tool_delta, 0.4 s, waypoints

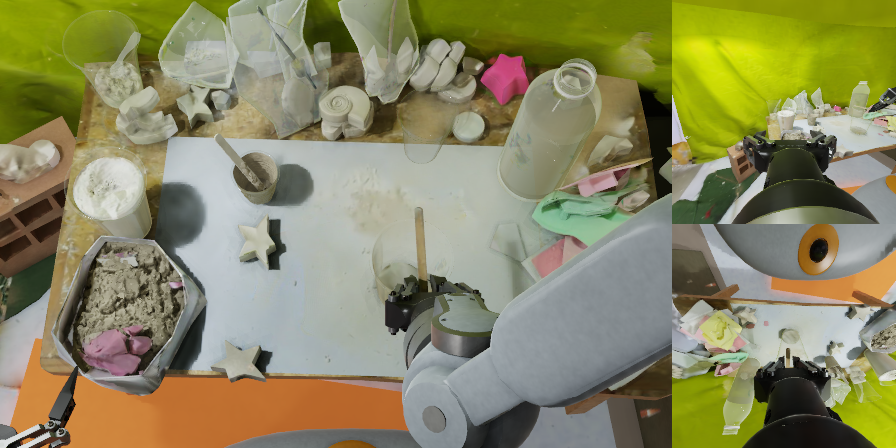R 92 842 279, -1 82 58, -100 0 -2, 18. L -308 826 197, 25 25 94, 97 0 -26, 102. Camera 961, 0 93 38, 100 0 0

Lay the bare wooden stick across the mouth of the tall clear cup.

R498501487500500500504
